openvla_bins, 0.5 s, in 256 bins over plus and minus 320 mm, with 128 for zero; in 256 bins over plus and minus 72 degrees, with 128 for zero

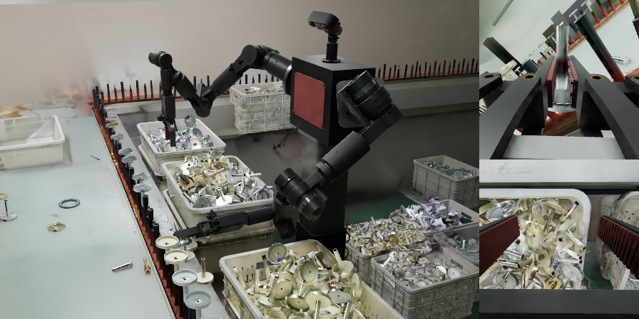R -296 -69 2262, 2 93 36, -34 -33 88, 86. L -191 240 1668, -91 17 -38, -30 37 88, 13. Camera 935, 0 -94 -34

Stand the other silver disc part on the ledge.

128 128 128 128 128 128 255 136 146 139 143 120 132 25
